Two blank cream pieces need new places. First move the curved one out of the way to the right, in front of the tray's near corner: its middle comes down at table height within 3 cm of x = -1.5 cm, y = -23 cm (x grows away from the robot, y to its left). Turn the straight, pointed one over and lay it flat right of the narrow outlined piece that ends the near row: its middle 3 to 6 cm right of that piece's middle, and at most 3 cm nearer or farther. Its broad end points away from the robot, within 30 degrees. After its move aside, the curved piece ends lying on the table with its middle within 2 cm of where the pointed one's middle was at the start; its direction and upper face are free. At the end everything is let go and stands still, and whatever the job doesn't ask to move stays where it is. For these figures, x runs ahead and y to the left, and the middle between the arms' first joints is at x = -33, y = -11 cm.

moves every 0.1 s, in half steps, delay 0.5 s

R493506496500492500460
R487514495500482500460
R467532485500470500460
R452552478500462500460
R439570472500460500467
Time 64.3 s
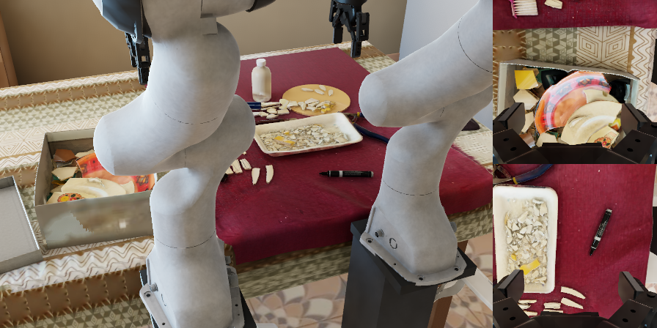C534 R559630558501600498532498405085e596544447 L448629521501600500533500406085e488545409

R434580469500460500476
R439576470500466502485
R439576470500466502494
R439576470500466502500
R445570474500468502500
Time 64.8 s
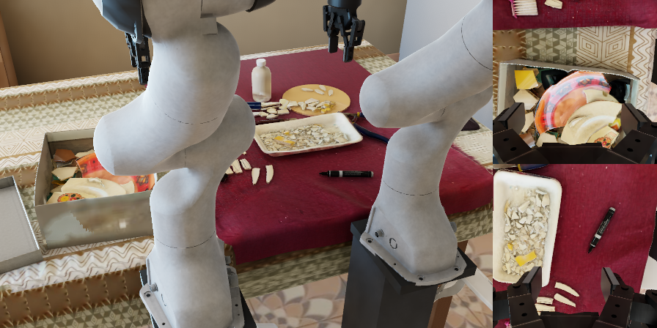C534 R555633556501600499544498410050e597544448 L448629521501600500533500406085e488545409

R443574471500468502500
R441578471500466502500
R447574474500470502500
R445578472498468501500
R445582474498468501500
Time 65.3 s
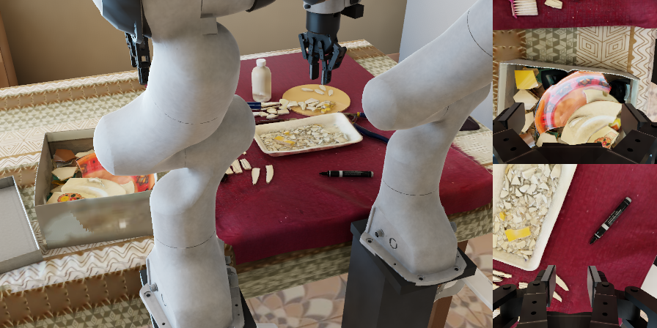C534 R544645551502600499562498422030e598542453 L448629521501600500533500406085e488545409

R449578475498470501500
R451582475498468501500
R451586475498466501500
R454582476498470501500
R458588477498468501500
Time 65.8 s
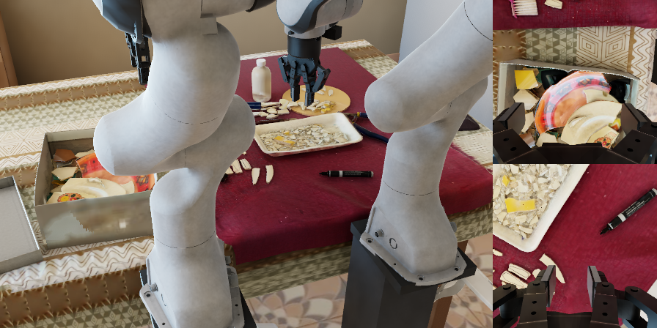C534 R534657547502600500576499435030e595539462 L448629521501600500533500406085e488545409

R460590478498468501500
R466586479498470501500
R473580483498470501500
R481570487498470501500
R485558492498474500500
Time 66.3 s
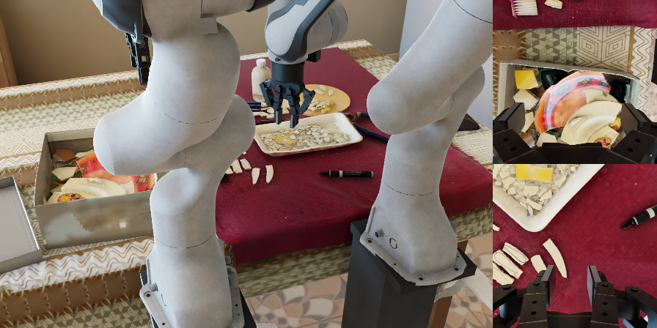C534 R525670543501600501587499451030e587536474 L448629521501600500533500406085e488545409

R487548495498476500500
R488534497500482500500
R490528500500480500500
R492526500502478500500
R492526500502476500500
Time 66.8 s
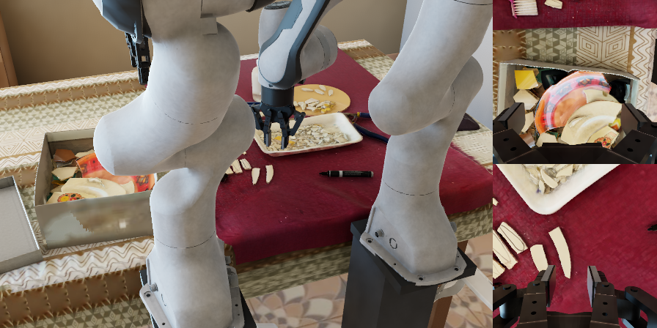C534 R520683540500600500594500467030e577536486 L448629521501600500533500406085e488545409

R494528499500476500500
R494524499500480500500
R494522499500478500500
R494520500500474500500
R496516501500478500500
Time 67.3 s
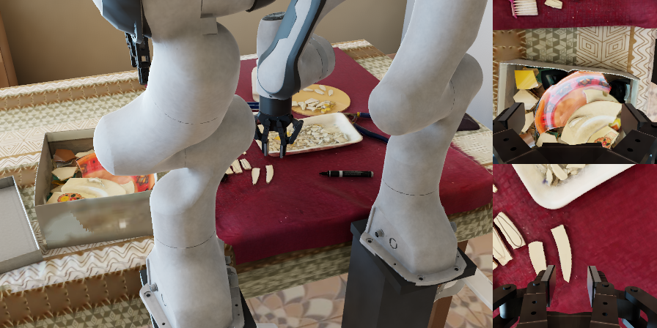C534 R519688540500600500597500477030e572537491 L448629521501600500533500406085e488545409

R496512501500486500500
R496510501502492500500
R498508501502494500500
R498508500
R498508500
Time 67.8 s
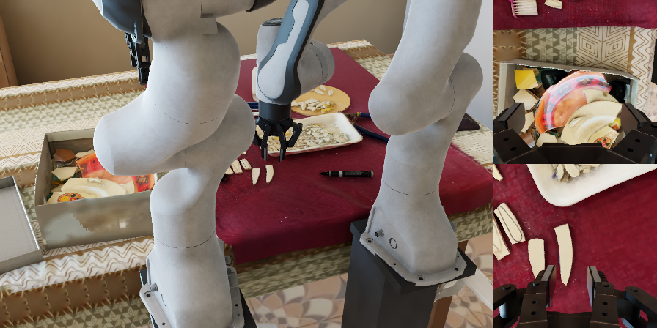C534 R518691539500600499599500489030e570538494 L448629521501600500533500406085e488545409

R500508500
R500506500
hold
hold
hold
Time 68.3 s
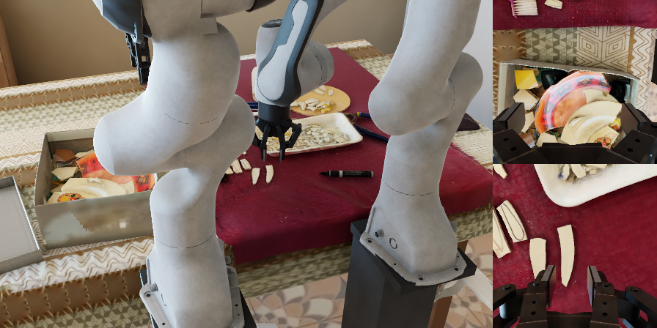C534 R518692540500600500600500493030e569538495 L448629521501600500533500406085e488545409

hold
hold
R498500500
R497502497
R495510497
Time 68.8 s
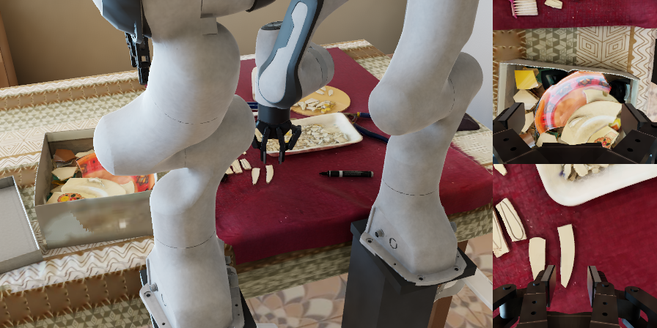C534 R518693539500600500600500494030e568539496 L448629521501600500533500406085e488545409

R495516495
R495524497
R497528497499506498500
R497528497499506498500
R496528499498508500500
R498520501500508500500
R500518502500508500500
R501516502500506500500
R501514504500506500500
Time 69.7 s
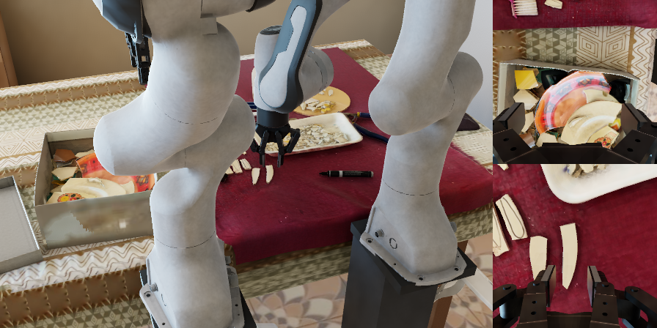C534 R517695539500600500600500496030e566540498 L448629521501600500533500406085e488545409

R503514505500506498500
R502512507500506498500
R503510505500506498500
R501508504500506500500
R500506502500506500500
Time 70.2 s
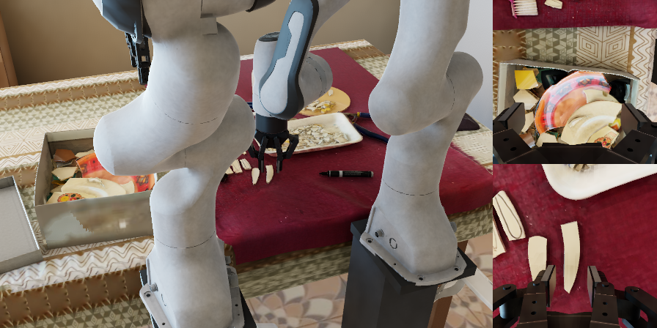C534 R517699538499600500600501495030e563541501 L448629521501600500533500406085e488545409

R500504502500506500500
R500504502500506500500
R500502502500506500500
hold
hold
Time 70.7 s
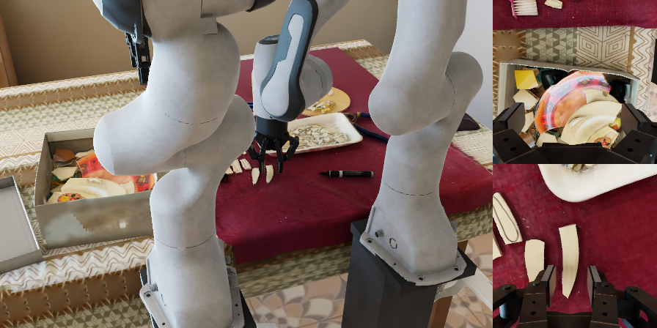C534 R517700539500600500600500495030e562542503 L448629521501600501533500406085e488545409

hold
hold
R499504498
R500506498
R500510498
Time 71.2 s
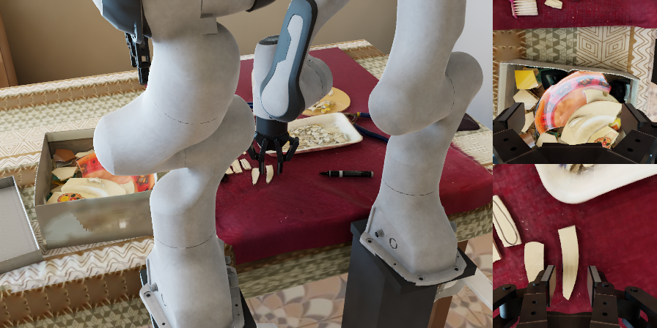C534 R517701539500600500600500493030e562542504 L448629521501600501533500406085e488545409

R502510500
R500508500
R500506500
hold
hold
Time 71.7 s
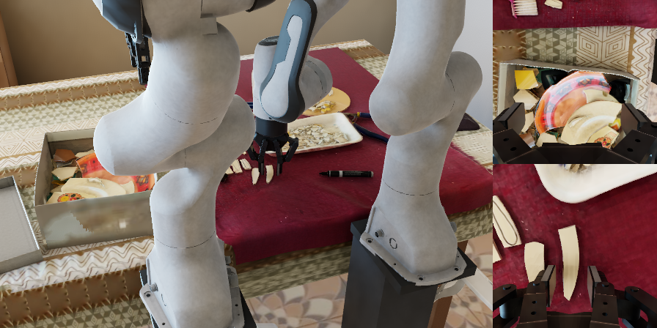C534 R517701539500600500600500492030e561543504 L448629521501600501533500406085e488545409

hold
hold
R501502502500500500491
R502502500500500500491
R502502500500500500472
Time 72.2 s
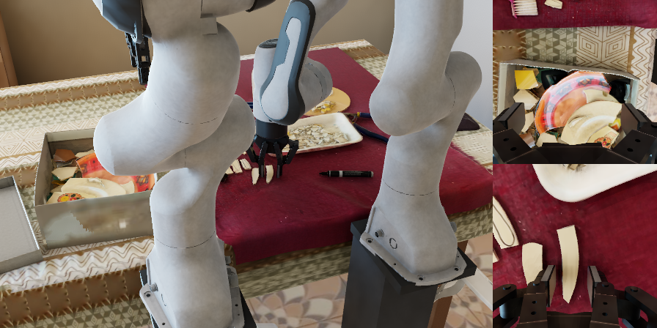C534 R517702539500600500600500492030e560543505 L448629521501600501533500406085e488545409

R500502500500500500479
R500502500500500500482
R502502500500500500485
R502502500500500500485
R502502500500500500485
hold
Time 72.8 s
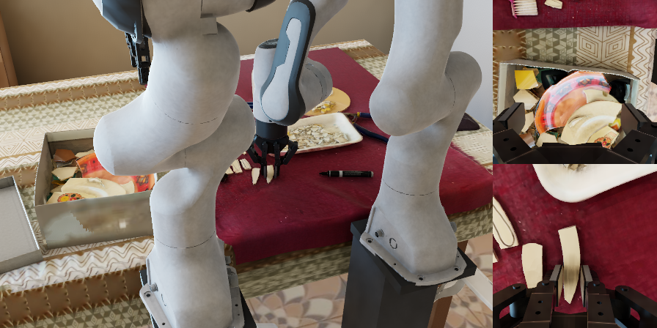C534 R517702539500600500600500492016e560543505 L448629521501600501533500406085e488545409

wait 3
R502494499
R502488499
R514472503
R525456506
R548450512
R569448513
R563454505
R562470501
R554482497
R550490496
R544498499
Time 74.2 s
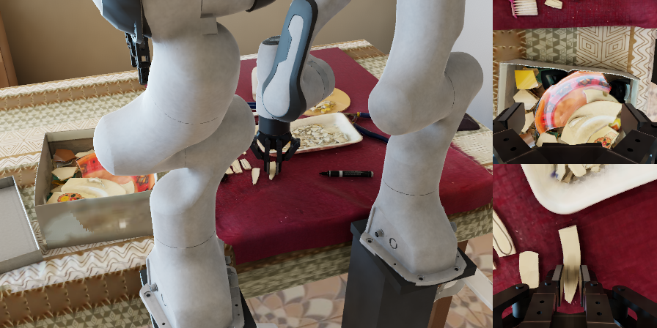C534 R519701541499600500600501491015e562543504 L448629521501600501533500406085e488545409

R535500501
R526502502
R520506501
R514510501
R512514501
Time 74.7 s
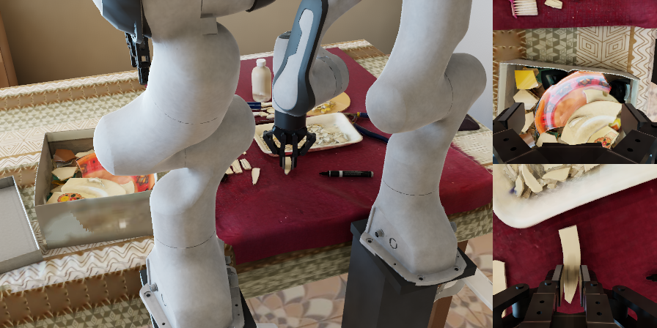C534 R529699543500600500600500491015e567541502 L448629521501600501533500406085e488545409

R510512500
R508508500
R506506501
R504500501
R504500501
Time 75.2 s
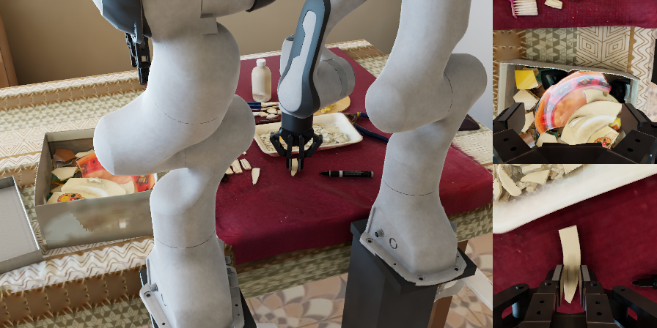C534 R532701544500600500599500490015e567541504 L448629521501600501533500406085e488545409

R504500499
R504500499
R504500499
R504500499
R504500499
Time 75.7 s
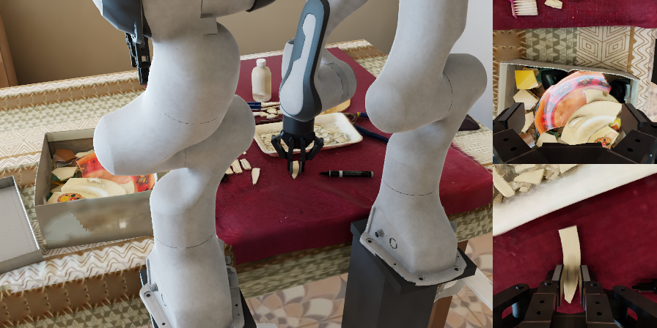C534 R533702544500600500599500490015e566542506 L448629521501600501533500406085e488545409

R504500499
R503500497
R503500497
hold
hold
hold
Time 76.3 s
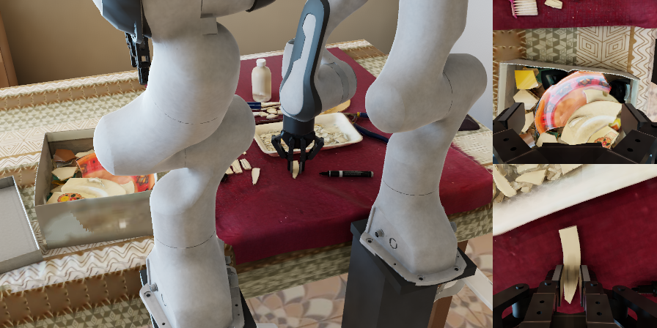C534 R533702544500600500600500492015e566542506 L448629521501600501533500406085e488545409

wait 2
R502500499500502498514 L506504501500492500460
R502500499500502498513 L511508505500484500460
R503500497500502498513 L528522511500474500460
R499498498500500500506 L543534517500466500466
R491486502 L560550523500464500475
R489474503 L569564528500462500485
R491470504 L562560524500468498500
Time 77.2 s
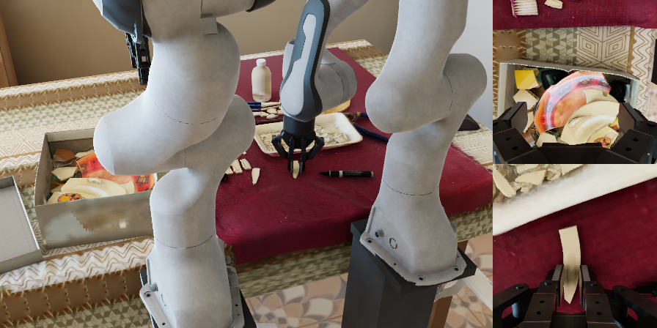C534 R533703544500600500600500492018e566542506 L448629521501600500534500406076e488545409

R495446505 L562562524500470498500
R499426506 L564564526500470498500
R503412505 L567566527500470498500
R506400508 L571572528500470498500
R513398507 L574574527500470498500
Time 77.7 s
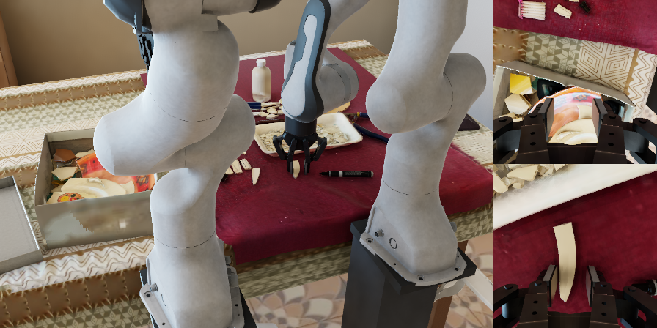C534 R534703543500600500600500492028e566542505 L456634524500600500551500414035e489544411

R515398506 L572574526500470498500
R519406507498498508512 L572576526500470498500
R519410507498498516512 L570576526499470498500
R521418507497496522510 L568576523499470498500
R519424505495494528500 L568580523499470498500
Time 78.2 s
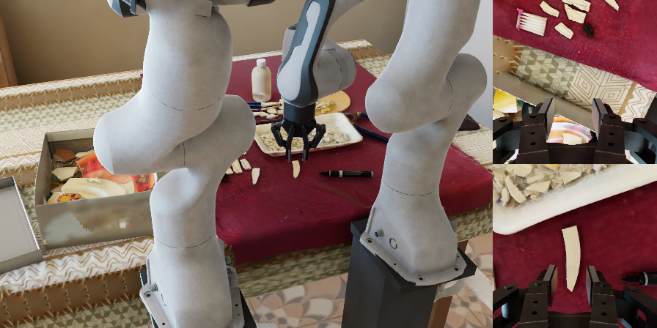C534 R533692546500600500600500492028e574538494 L470645529500600501566501425035e489541418

R514430503494492533500 L568582523499470498500
R510434500493492537500 L568582523499470498500
R506440500494492542500 L567584521499470498500
R502444499493490544500 L567586521499468496500
R499448498493490544500 L563586522499470496500
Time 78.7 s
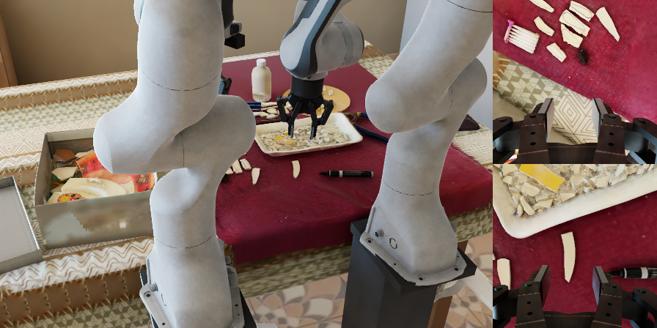C534 R537679550493600500599507492040e586536481 L482657533499600501578501437035e489539428

R497452497493490544500 L558588523499468496500
R492454498493490546500 L554590522499470498500
R490456500495490544500 L550588523499470498500
R486460499496490534500 L536566519497478495500
R483462502496490534500 L531560516497478495500
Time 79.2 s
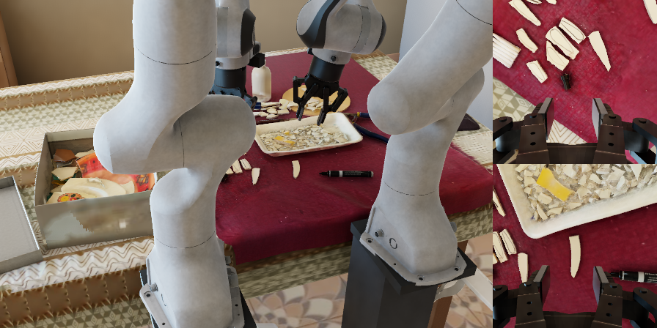C534 R541671553472596497596527495040e597537475 L495671535499600501587501452035e487537442

R481462503495490536500 L525552515499478496500
R480464505497492536500 L524550512499478496500
R482464506498492534500e518506502 L524546510499480496500
R482466506498494526500e511504499 L518536509499486496500
R482468506497494528500 L515532508499484496500
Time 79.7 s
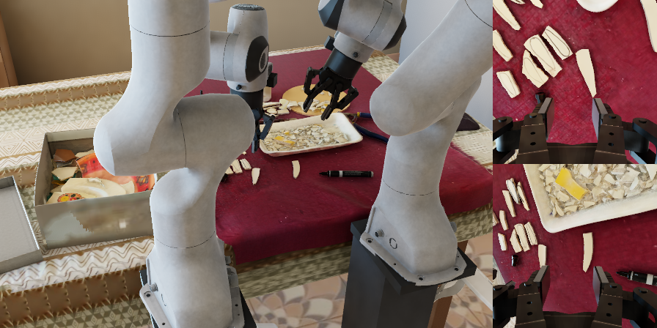C534 R543668554456589493590544497040e605539474 L502682537498600500593502464035e484538458

R484470506497494528500 L511528507501484496500
R486472507496492532500 L511528505500482498500
R485474509496492532500 L513528505500482498500
R485476509497492528500 L514526503499484498500
R485476511499492531500 L513524505499480496500
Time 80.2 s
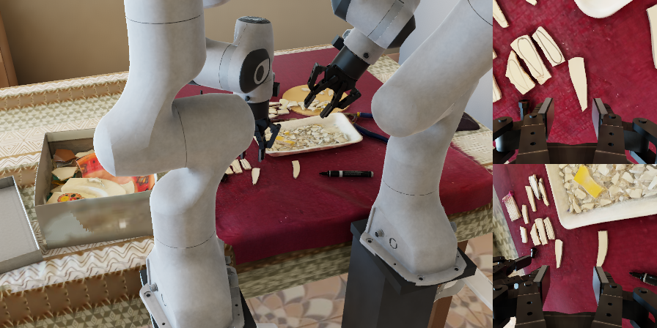C534 R543666554443582490582557498040e609540475 L505689538499600500597501475035e480540468

R485478511498492534500 L511522505501478496500
R485478511499494529500e483494533 L507518504500484498500
R489480512499496520500e482494524 L507514504500490498500
R487482511501496513500 L507512504500494498500
R487482511500496508500 L505510505
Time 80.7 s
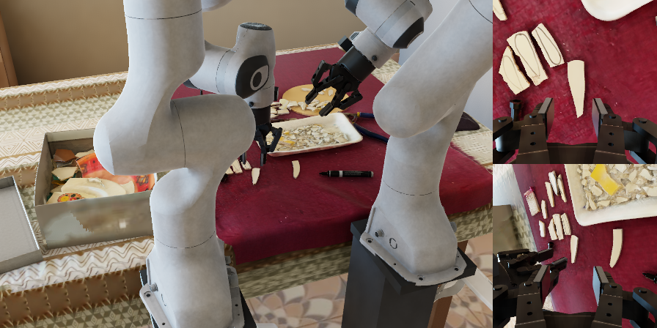C534 R543664554432573487573568499040e611540477 L506693538499600500599501484035e478541472

R487480511500496508500 L505508505
R487480511502496509500 L505508505
R489484510502498507500 L503508503
R492490506 L503506503
R494496500 L502504500
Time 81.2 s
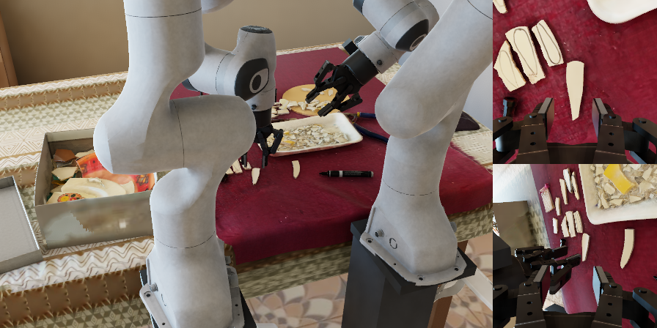C534 R543664554426565485566575499040e610540481 L507694538499600500600501492035e478542475

R497498497
hold
hold
hold
hold
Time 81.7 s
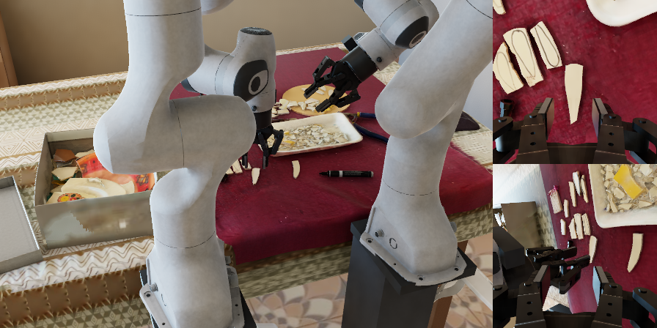C534 R542661556424563484563577501040e609540482 L507695538500600500600500493035e477543476

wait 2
L498504501
L499508504
L499518504
L501526502
L504526501
L504526501
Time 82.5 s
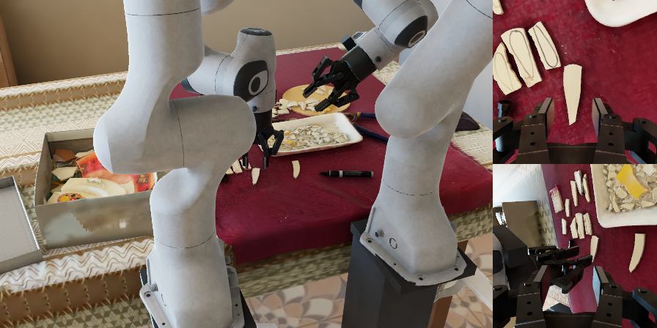C534 R541661555424563484563577501040e609540482 L508695538500600500600500493035e477543477

L503524503
L503520503
L503518503
L505518503
L503516503
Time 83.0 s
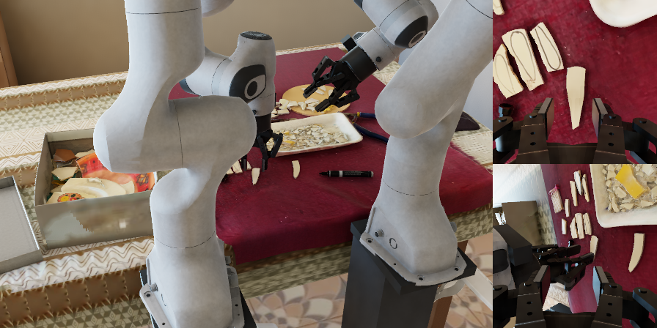C534 R541661555424563484563577501040e609540482 L507698539499600501600501493035e477544479

L503516503
L503512503
L503510503
L503506503
L503506503
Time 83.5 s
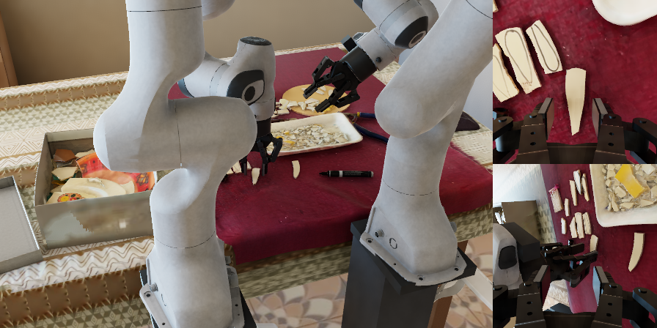C534 R541661555424563484563577501040e609540482 L507701539499600500600501493035e476546482

L503504503
L501504502
L501504502
hold
hold
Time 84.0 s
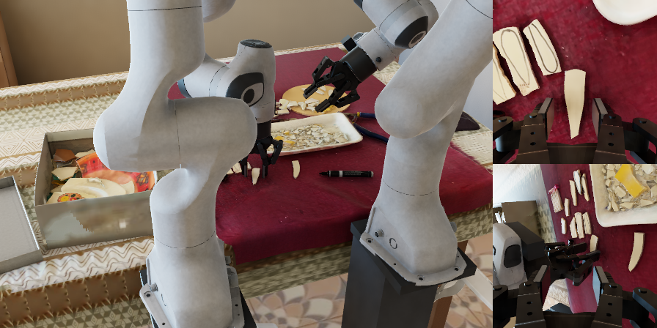C534 R541661555424563484563577501040e609540482 L507702539500600500600500493035e476547484

hold
hold
hold
L500500500500498500491
L500500500500498500491
L500500500500500500468
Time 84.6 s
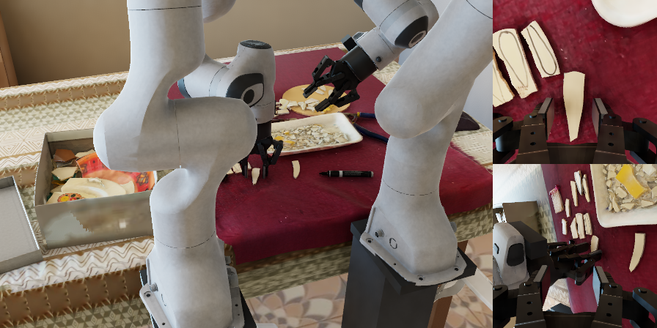C534 R541661555424563484563577501040e609540481 L507703539500600500600500493035e476547485

L500500500500500500473
L500500500500500500478
L499500498500500500484
L499500498500500500484
L499500498500500500484
hold
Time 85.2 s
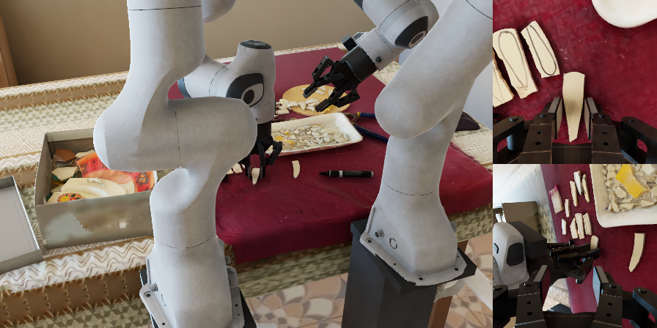C534 R541661555424563484563577501040e609540481 L508703539500600500600500493019e476547485

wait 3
L500492498
L500482498
L500458498
L498432500
R498500500498498508500 L490410498
R496498499497498514500 L479396495499502506490
R492496498496496524500 L474392489498502508490
R490494500496494534500 L472392487498504508490
R487494503497492538500e430488581 L474396487499502498490
R487496509497492538500e400484596 L476398488501498486490
